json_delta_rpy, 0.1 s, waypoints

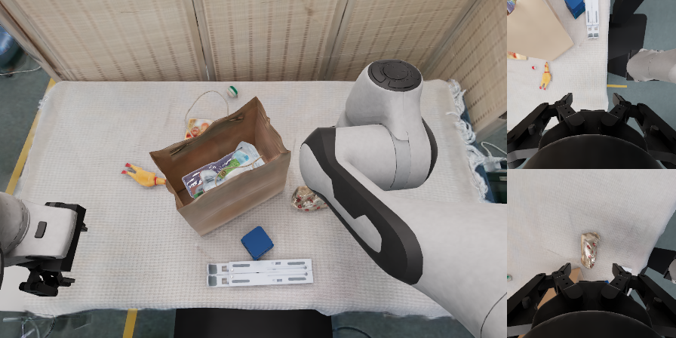R 494 -191 213, -2 -1 -100, -95 -31 2, 85. L 280 320 291, -4 -1 -100, -100 -2 4, 85. Camera 216 -14 871, 39 2 -92, 4 -100 -1

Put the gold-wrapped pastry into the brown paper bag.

{"right": {"position": {"x": 6.1, "y": -7.2, "z": -87.6}, "rotation": {"roll": 0.8, "pitch": -1.1, "yaw": -2.4}}, "left": {"position": {"x": -0.6, "y": 0.3, "z": -0.5}}}
